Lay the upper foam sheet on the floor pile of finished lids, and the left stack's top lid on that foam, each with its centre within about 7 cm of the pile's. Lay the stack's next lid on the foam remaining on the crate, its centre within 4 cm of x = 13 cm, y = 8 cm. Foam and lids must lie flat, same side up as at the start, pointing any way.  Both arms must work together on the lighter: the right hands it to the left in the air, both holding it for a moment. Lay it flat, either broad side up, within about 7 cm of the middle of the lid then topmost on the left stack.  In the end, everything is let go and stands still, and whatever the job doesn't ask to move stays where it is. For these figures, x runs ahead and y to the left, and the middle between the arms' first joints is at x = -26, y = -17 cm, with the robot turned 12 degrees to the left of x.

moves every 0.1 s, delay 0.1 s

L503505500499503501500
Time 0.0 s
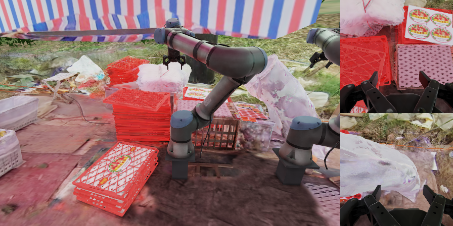C523 R737545543504587550600501491087 L511551562506589545600498491088

L513518501497510503500
L528536502494522507500
L544555500492533510500
L556569494490542512500
L564578485489549514500
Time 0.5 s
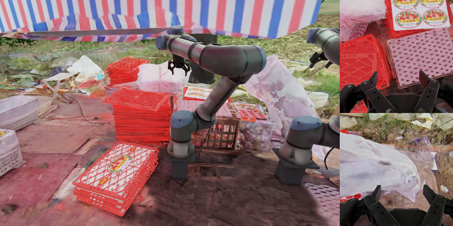C523 R737545543504587550600501491087 L522565562510593536592505462088

L568582476489553515500
L568582466490555516500
L563579458491554515500
L553570454492550515500
L541559456493543512500
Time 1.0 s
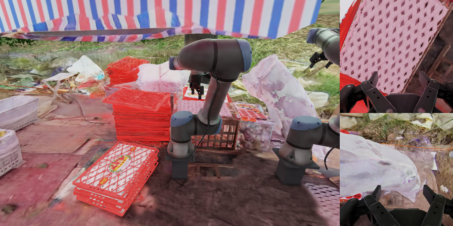C523 R737545543504587550600501491087 L554604547505599511524510403088

L528544463495534510500
L516527475497522506500
L507512489499510503500
L502503497
hold
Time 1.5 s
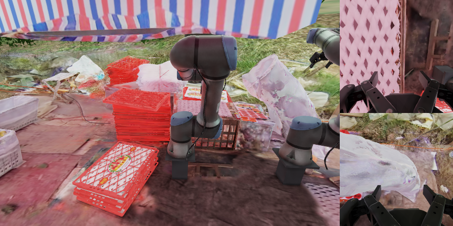C523 R737545543504587550600501491087 L561616536498600506491506401088

hold
hold
L501505500500500500467
L501509500501500500467
L501513500501500500468
L501511500501500501486
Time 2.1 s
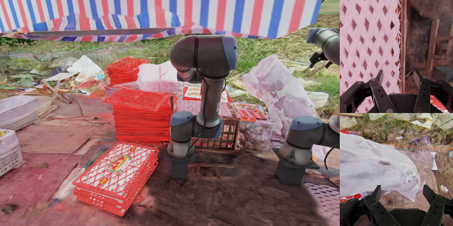C523 R737545543504587550600501491087 L562618536498600507491506401062

L501508500
L501507500
L500507501
L500507501
L500506501
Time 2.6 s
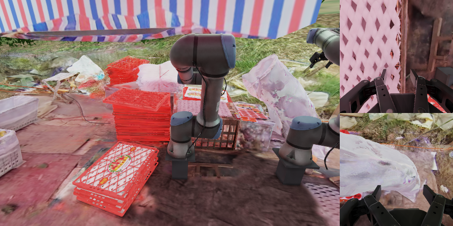C523 R737545543504587550600501491087 L562621537498600507491507401055

L500506500
L499506500
L499504500500500500460
L499501500500500500460
L500499500500499500460
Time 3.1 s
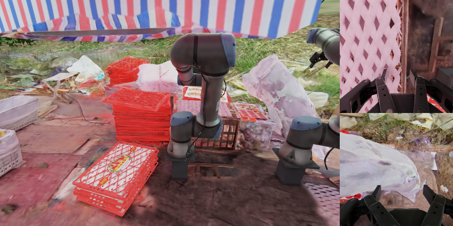C523 R737545543504587550600501491087 L562623537498600507491507401035

L500499499500499500465
L500498500500500500481
L500498500500500500489
L500499500500500500492
L500499501500500500492
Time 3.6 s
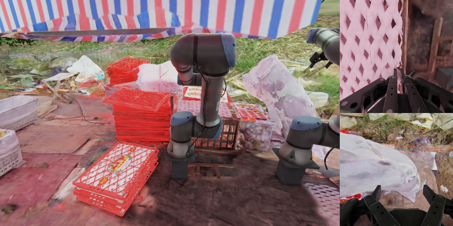C523 R737545543504587550600501491087 L562623536497600507492507401009

L500493501500500500492
L500487500
L500486499
L500492500
L500498500
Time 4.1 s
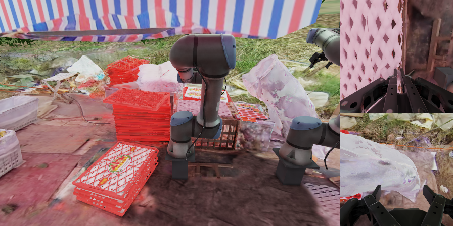C523 R737545543504587550600501491087 L562619536497600507492507401009

hold
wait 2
L501496502
L502486509
L503470518
L504454526
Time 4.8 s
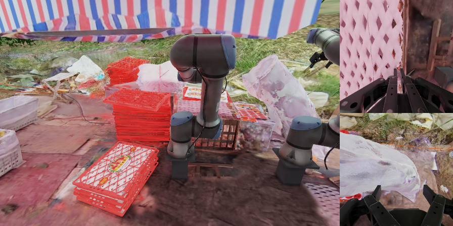C523 R737545543504587550600501491087 L562614539497600507492507401009

L505440531
L506428533
L506420532
L505414529
L504412524
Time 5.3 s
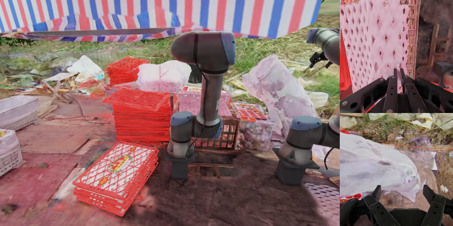C523 R737545543504587550600501491087 L565582553498600507492507401009

L503413518
L502416512
L501423506
L500432501
L499445498
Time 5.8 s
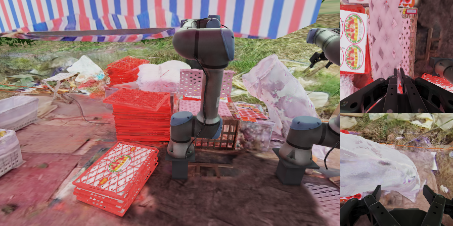C523 R737545543504587550600501491087 L566545558498600507492507401009

L499459497
L499475498
L500490499
hold
hold
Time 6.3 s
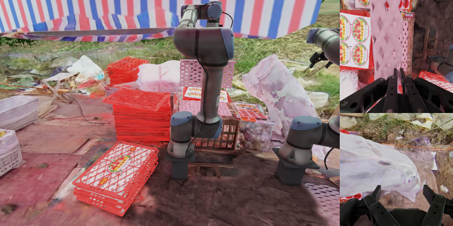C523 R737545543504587550600501491087 L566534557498600507492507401009

hold
hold
hold
L498500502
L491500506500498500492
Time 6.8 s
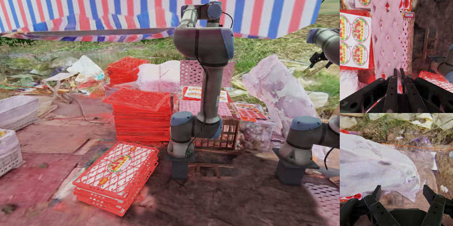C523 R737545543504587550600501491087 L566534557497600507492507401009

L480499513500496500492
L468498520500493500492
L457497526500491500492
L446498529500489500492
L435498531499487500492
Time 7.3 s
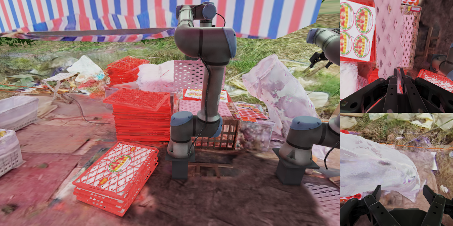C523 R737545543504587550600501491087 L554533565497600506501507400009

L423498530499486499492
L412497527499484499492
L402497521499483499492
L394498513499481500492
L386498503499480500492
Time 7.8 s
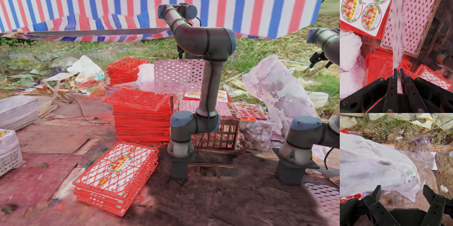C523 R737545543504587550600501491087 L511533578496600504528505404009

L380498492499479499492
L376498480499479499492
L375499467499479499492
L378500453500479499492
L381500440500479499492
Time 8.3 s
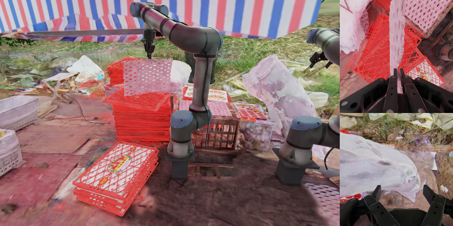C523 R737545543504587550600501491087 L461532570496600501555503417009

L388500428500479499492
L395500418499479499492
L406500410500480499492
L417501404500481499492
L429501401500482499492
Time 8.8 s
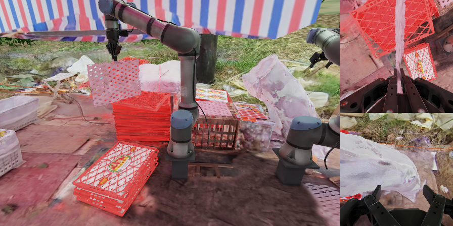C523 R737545543504587550600501491087 L413533536498600499579502439009

L441502401500482499492
L452502404501484499492
L463502409501485499492
L472501418501488499492
L480501429500489499492
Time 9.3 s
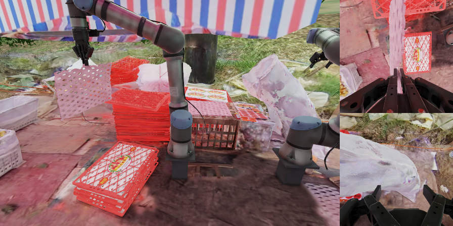C523 R737545543504587550600501491087 L388534489500600500593500463009

L486501442500492500492
L491500457500493500492
L496500473500496500492
L498500488
L500500497
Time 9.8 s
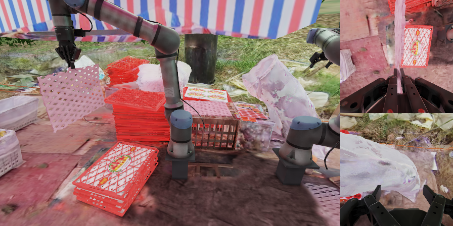C523 R737545543504587550600501491087 L384534471500600500596500472009

hold
hold
hold
hold
hold
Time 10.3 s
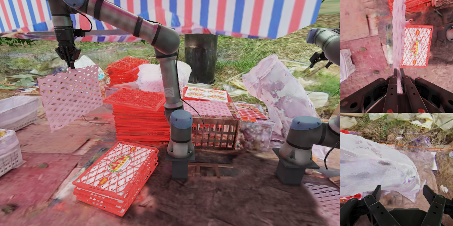C523 R737545543504587550600501491087 L383534471500600500596500472009

hold
L499502498
L498510494
L497521488499500499492
L497534482
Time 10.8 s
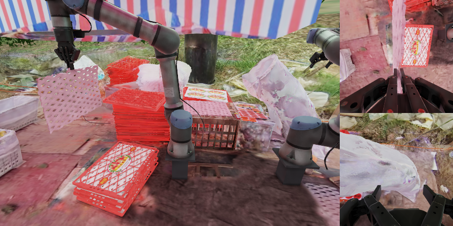C523 R737545543504587550600501491087 L383537469501600499596499472009

L498544476498500497492
L500556471498500497492
L504565468498500496492
L509574466498500496492
L516580465498500496492
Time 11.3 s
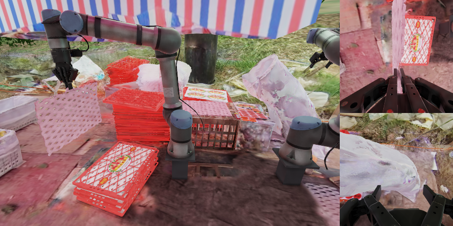C523 R737545543504587550600501491087 L383563456506600497596494472009

L524586466497500495492
L534590467498499495492
L542591471498499495492
L551591475498500495492
L558588481498500494492
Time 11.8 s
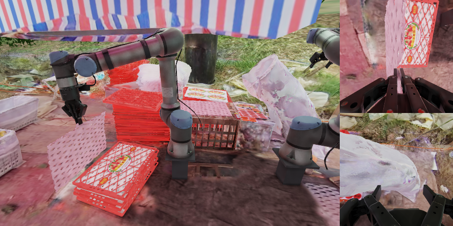C523 R737545543504587550600501491087 L398604442513599493595485473009

L566585487498500494492
L570579493499500494492
L573572500499500495492
L573564504500500495492
L571557509500500495492
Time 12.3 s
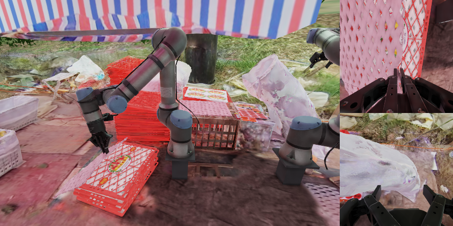C523 R737545543504587550600501491087 L430639439522597491593476473009

L567548513500500495492
L561540515500500496492
L554531515500500497492
L544524514500500497492
L533516512
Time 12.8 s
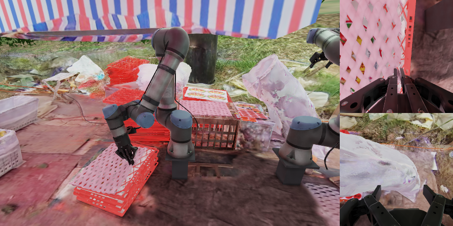C523 R737545543504587550600501491087 L456657445529595491592470473009

L520509507
L509504503
L502501501
hold
hold
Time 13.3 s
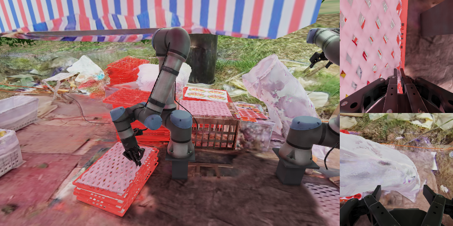C523 R737545543504587550600501491087 L461659446529595491591470473009

hold
L501500501500500499524
L501500500500500499524
L500500500500500500523
L499500499500500500512
L500494500
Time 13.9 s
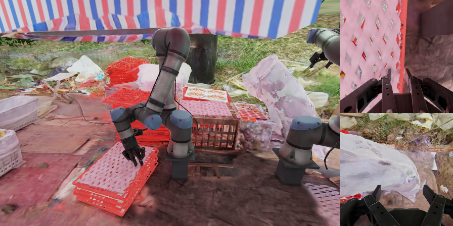C523 R737545543504587550600501491087 L462659447530595491591469473032

L500488500
L500483500
L499487499
L499493499
L499498499
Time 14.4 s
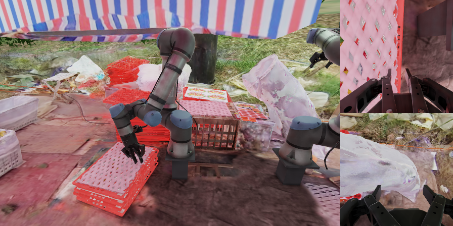C523 R737545543504587550600501491087 L462654447530595491591469473032

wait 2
L495498500500502501500
L482493500501506502500
L461487502502513503500
L440479507504519504500
L423473517505525505500
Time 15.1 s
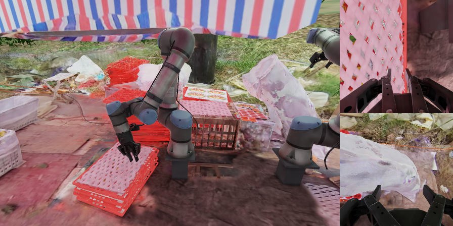C523 R737545543504587550600501491087 L450650447526596490588472461032

L409465530507530506500
L401460546507535506500
L397454564508538506500
L401450583508540507500
L408446600509540507500
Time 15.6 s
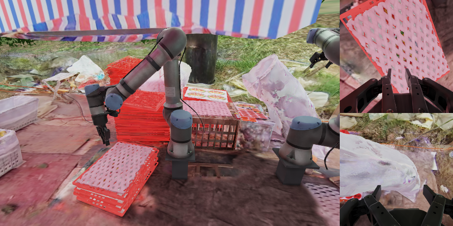C523 R737545543504587550600501491087 L406631470510599491556487418032

L421445614509541506500
L436445624509540505500
L454448627508538505500
L470451623508534505500
L484457611507530504500
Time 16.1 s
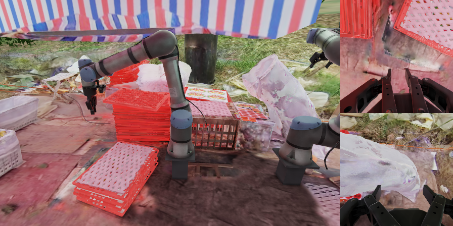C523 R737545543504587550600501491087 L380608519499600501505501400032

L494464595506526503500
L501473572504520502500
L502484545502512501500
L502494520501505500500
L501500506
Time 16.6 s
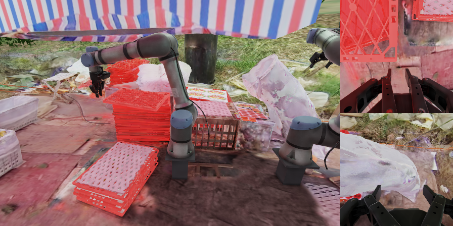C523 R737545543504587550600501491087 L378595553497600508472507404032

hold
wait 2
L500507501
L501513502
L501517502
L502517503
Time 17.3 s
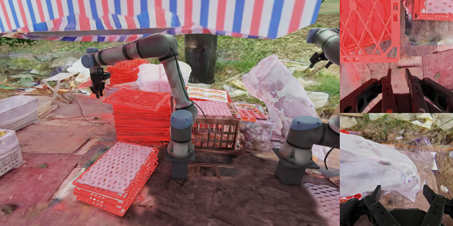C523 R737545543504587550600501491087 L378597554497600509472507404032

L501512502
L501512502
L502513501
L502516501
L505510497
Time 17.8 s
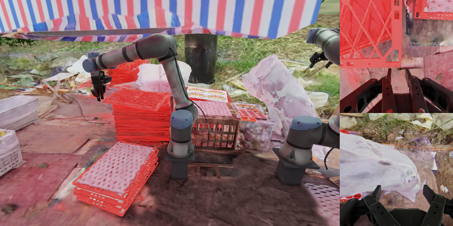C523 R737545543504587550600501491087 L379604555497600509472507404032

L507505493
L509501490
L508499490
L505499493
L505499494
